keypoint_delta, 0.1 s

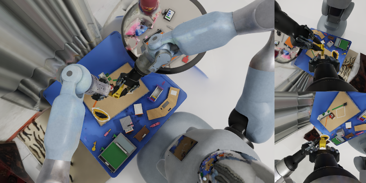R -87 931 132, -59 65 -48, 80 53 -28, 32. L -128 968 142, 22 98 -2, -37 6 -93, 22. Camera 1304, 0 99 15, 100 0 0

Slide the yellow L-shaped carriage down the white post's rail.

R500500500526517491475483509 L500500500498500496502500504
